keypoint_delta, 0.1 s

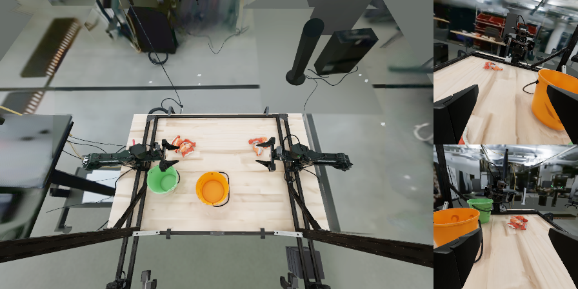R 205 849 307, -99 0 11, 11 -4 99, 80. L -225 869 311, 99 7 9, 11 -22 -97, 80. Camera 1044, -1 92 39, 100 1 0

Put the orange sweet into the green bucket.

L498497500498515534500504477
